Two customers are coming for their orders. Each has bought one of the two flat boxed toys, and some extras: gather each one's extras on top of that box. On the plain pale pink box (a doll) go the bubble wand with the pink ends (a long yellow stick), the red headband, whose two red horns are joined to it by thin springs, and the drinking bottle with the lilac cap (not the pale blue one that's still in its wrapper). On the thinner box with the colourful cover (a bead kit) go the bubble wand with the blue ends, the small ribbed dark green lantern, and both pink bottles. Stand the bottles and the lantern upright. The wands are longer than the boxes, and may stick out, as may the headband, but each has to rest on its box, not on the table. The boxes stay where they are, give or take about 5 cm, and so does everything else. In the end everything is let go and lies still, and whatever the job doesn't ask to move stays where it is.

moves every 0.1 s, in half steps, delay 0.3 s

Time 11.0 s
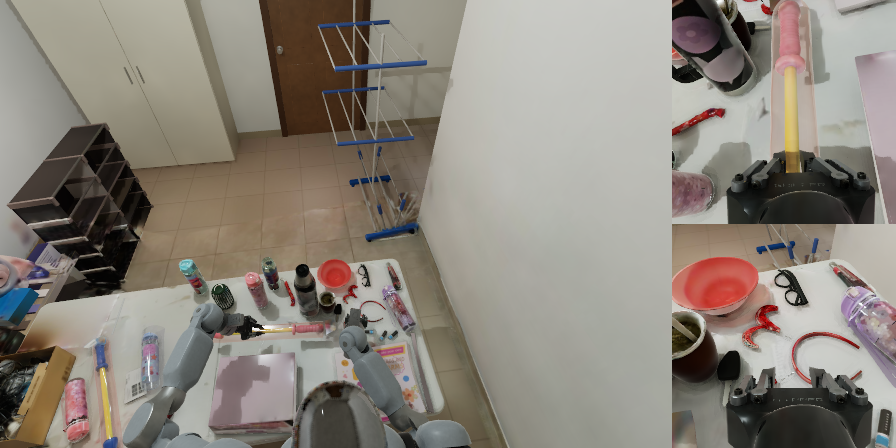C548 R517831417511571569599501484041e556793290 L415825394545585526508525403018e372746286

L491454409498476501490
L501466419498478501490
L508480415498478499490
L503490410498476501490
L496508389496470501490
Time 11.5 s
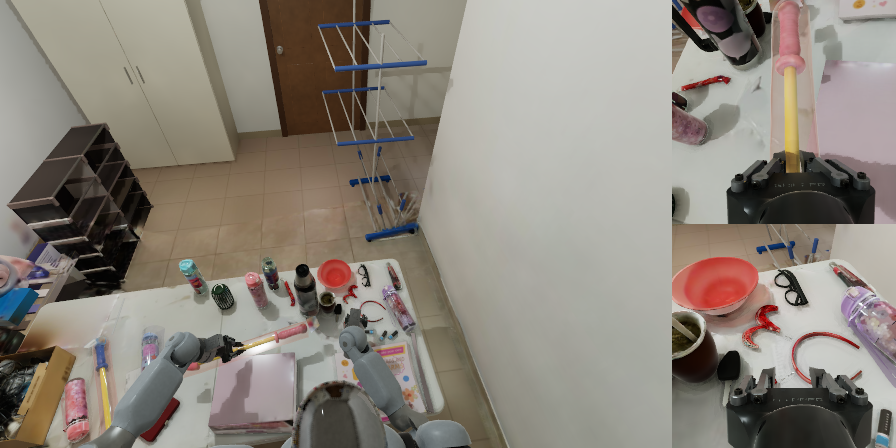C548 R517831417511571569599501484041e556793290 L404811371537585537534525409018e359717259

L489518377497466497490e539348502
L452528392496456499490e534394503
L422536413496448501490
L429544454498462501490
L448550484498476501490
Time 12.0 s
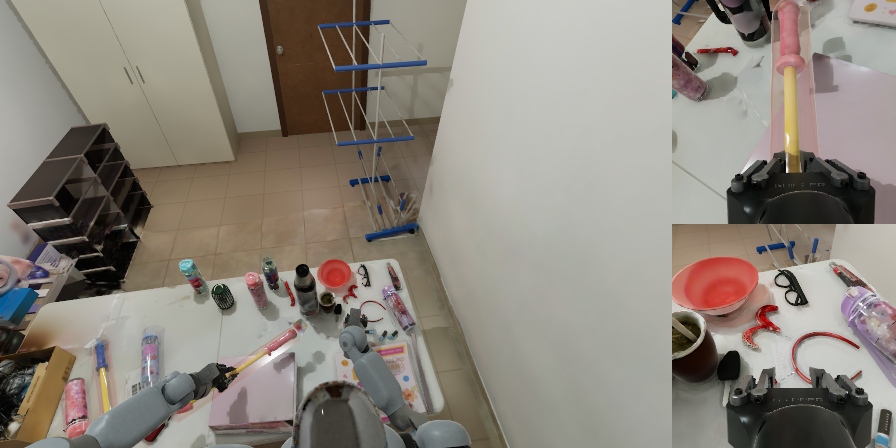C548 R517831417511571569599501484041e556792290 L400810348524585547561525424018e362678255

L467540500500488500490
L478530496499496502490
L487520501
L494516498
L494510500
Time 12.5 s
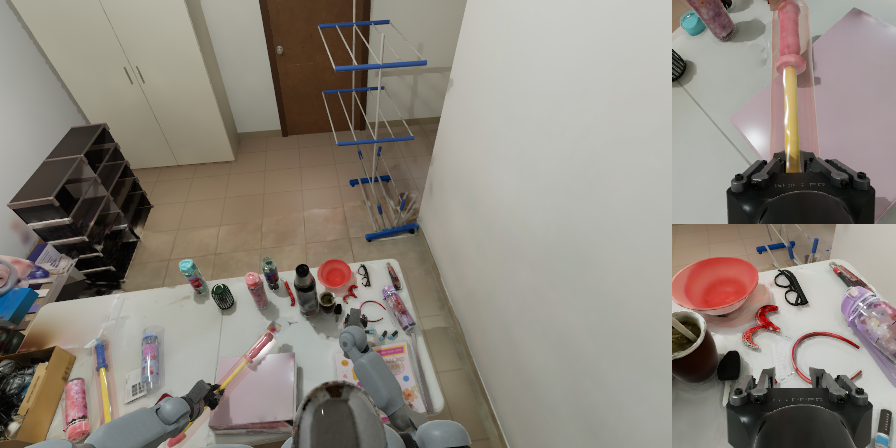C548 R517831417511571569599501484041e556792290 L388820339512586551578524442018e363677256

L494508500
L494506500
L494502500
L494500500
L496500501
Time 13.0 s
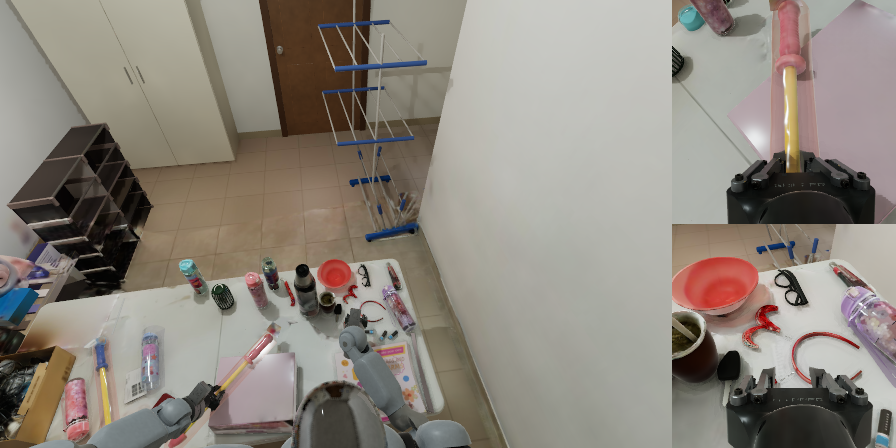C548 R517831417511571569599501484041e556792290 L387823339511586550578524442018e362680256

L496500499
L496500501
L496500499
L496500499
L496500499
L496500499
L496500499
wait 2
R501510511500502500500 L498500499500498500519
R505522522500506500500 L498500499500498500519
R508536539502506501500e517488544 L498500499500500500516
R512546549500506500500e524484558 L501500498498500499505
R519544546499506496500 L497486489
R513538538 L492470483501498498500
